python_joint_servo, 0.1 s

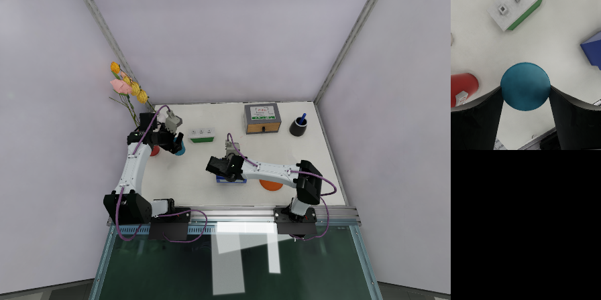R joints 70 98 78 -56 37 67, 191 0 133, 64 -2 -77, 3 100 0, 10. L joints 2 72 68 -52 22 30, 296 271 210, 53 -36 -77, -57 -82 -1, 67. Camera -170 0 962, 50 3 -87, 0 -100 -3
right.servo_j([1.225, 1.710, 1.370, -0.975, 0.647, 1.170])
right.gripper.move(0.010)
left.servo_j([0.038, 1.255, 1.189, -0.909, 0.390, 0.531])
left.gripper.move(0.067)

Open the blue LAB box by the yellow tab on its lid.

right.servo_j([1.198, 1.715, 1.390, -1.021, 0.619, 1.115])
right.gripper.move(0.009)
left.gripper.move(0.056)
